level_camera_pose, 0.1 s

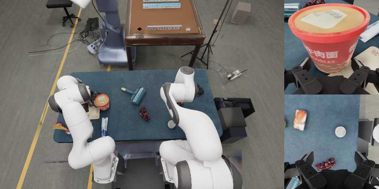R 208 932 478, -2 100 -4, -2 -4 -100, 85. L -398 1208 624, 73 57 -39, -47 1 -88, 85. Camera 1238, -2 86 50, 100 2 0
R552733369498600496498496400085 L400802406573557461453501412085

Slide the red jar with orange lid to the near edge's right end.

L413800403563557448436501423085
